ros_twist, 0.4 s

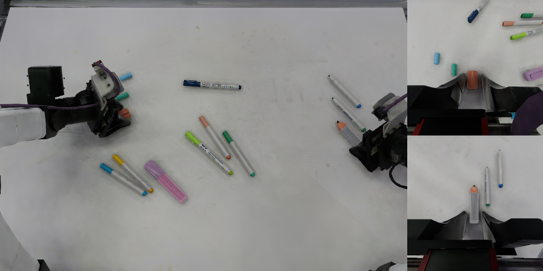R 332 -354 20, 65 47 -60, 59 -81 -1, 36. L 407 203 21, 41 -75 -52, -87 -49 2, 46. Camera 4 1 802, 41 1 -91, 1 -100 -1

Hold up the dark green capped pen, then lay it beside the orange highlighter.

right_twist: {linear: {x: -0.005, y: 0.022, z: 0.114}, angular: {x: 0.00, y: 0.00, z: 0.00}}
right_gripper: {position: 0.037}
left_twist: {linear: {x: -0.002, y: 0.000, z: 0.060}, angular: {x: 0.00, y: 0.00, z: 0.00}}
left_gripper: {position: 0.046}
